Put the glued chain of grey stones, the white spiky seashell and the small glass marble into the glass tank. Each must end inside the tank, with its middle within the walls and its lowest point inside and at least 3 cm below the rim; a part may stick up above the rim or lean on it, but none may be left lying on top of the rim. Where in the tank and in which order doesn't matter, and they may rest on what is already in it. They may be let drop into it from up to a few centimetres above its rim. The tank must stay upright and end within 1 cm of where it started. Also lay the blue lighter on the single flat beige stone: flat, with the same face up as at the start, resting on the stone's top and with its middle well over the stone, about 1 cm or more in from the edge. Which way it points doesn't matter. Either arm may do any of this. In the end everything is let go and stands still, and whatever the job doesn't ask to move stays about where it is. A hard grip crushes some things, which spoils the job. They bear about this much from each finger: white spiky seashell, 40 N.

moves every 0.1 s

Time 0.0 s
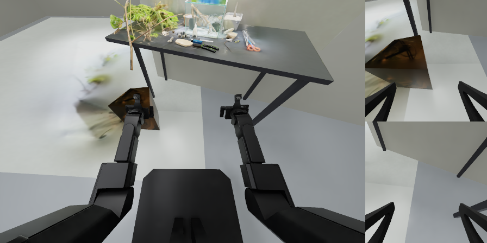C559 R570624346510549587599485497099e575606227 L435625347490549587599514503099e430606228

R488482493495495499500 L503481495495501500500
R473466483490491499500 L506464490490502499500
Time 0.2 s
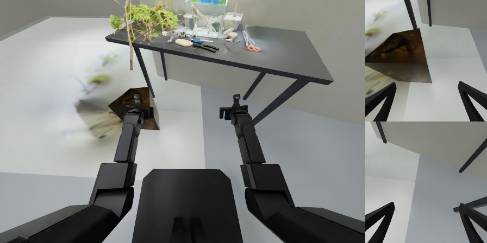C559 R568624343508557582599485501099e576606227 L436625344491558581599513502099e430606229

R465444483493488498500 L510440493494503499500
R465442483493488497500 L506434495495503500500
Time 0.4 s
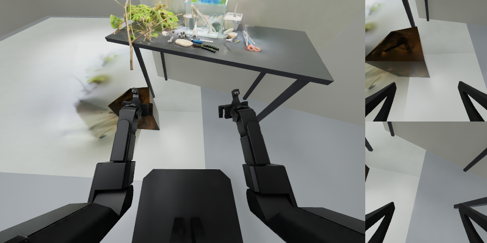C559 R561616338503565576598484510099e577606228 L437615342493565576599512499099e429605231

R465442486494488498495 L507437494494504499495
R465436491495487499495 L506440493493503499495
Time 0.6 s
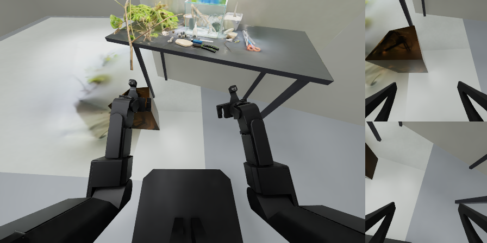C559 R555608334497572569597485520096e577605231 L439605340496571570599511496096e428604236

R466433492496487498482 L506441493493503500483
R468436490496488497485 L507441493494503500486
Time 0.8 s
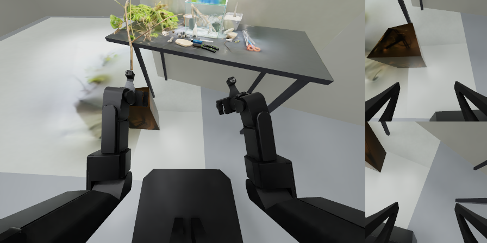C559 R549598331493578563594485529082e579603239 L441595337497577564599509493083e425601242

R466439488495488498479 L506442492494503500478
R464440489494488499487 L508444492493503499486
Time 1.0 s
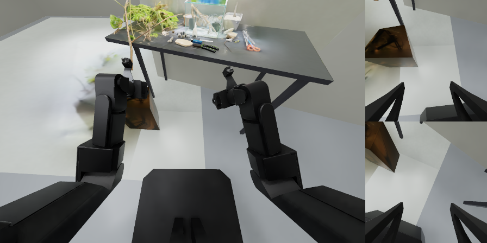C559 R540587330483578560593492535068e589593251 L446584338506578563600500491068e412591252

R480446480490485487478e615325618 L490450482487505511478e359324568
R477447473486485489486e562326604 L492451476483503508487e412328558
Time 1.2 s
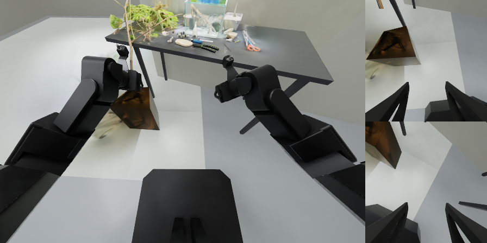C559 R536578328482582554590491543053e606570268 L446575336506582557599502487054e390564264

R470447467483484490483e522340585 L497450474482503506483e453349543
R475443470486486489491e499358563 L495446477485502506490e477372526
